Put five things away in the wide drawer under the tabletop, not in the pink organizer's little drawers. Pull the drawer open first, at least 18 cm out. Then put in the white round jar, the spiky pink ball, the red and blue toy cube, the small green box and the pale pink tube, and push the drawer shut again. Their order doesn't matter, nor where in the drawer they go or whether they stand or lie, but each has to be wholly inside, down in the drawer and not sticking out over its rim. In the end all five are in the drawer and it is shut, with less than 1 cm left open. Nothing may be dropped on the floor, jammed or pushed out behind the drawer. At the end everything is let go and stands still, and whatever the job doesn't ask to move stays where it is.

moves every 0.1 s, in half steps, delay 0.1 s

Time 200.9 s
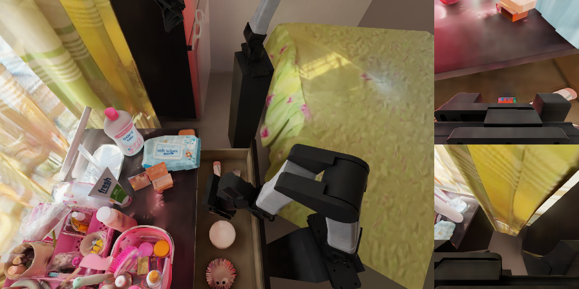C562 R455626433429568484478500598074 L498707298433573511520503598036

L500500498500500500518
L500500498500500500515
L502500498
hold
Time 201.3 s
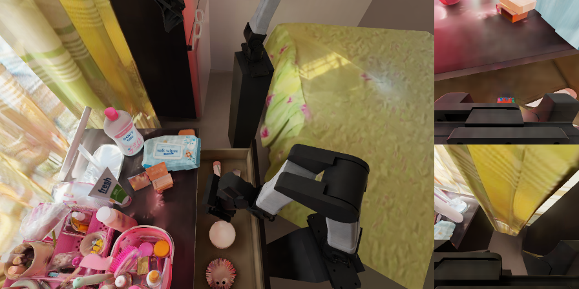C562 R455626433429568484478500598074 L498707298433573511520503598055

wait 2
L524486490497500493500
L548472481492498486500
L573448471492496480500
L592436465491494472500
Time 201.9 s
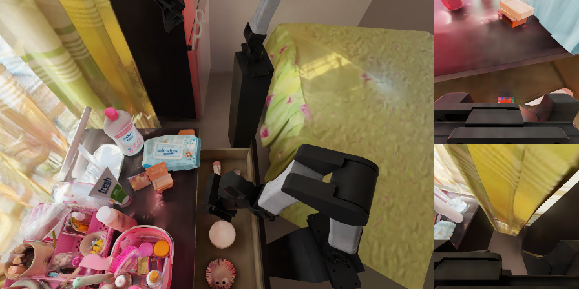C562 R455626433429568484478500598074 L499701298432573511519503598055

L611434454493492464493
L629442443492490456493
L647452435493486450487
L656460430496482446487
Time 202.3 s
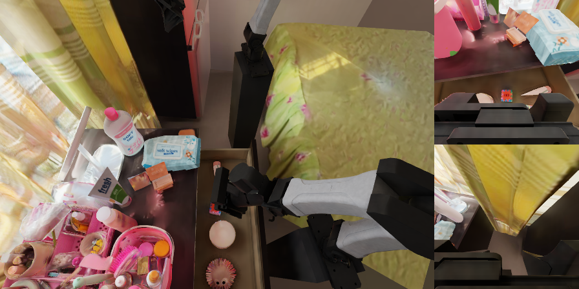C562 R455626433429568484478500598074 L506685295434574511515499599044

L656476438498478449487
L652484450498474455487
L644504473499472463487
L638520492499472471489
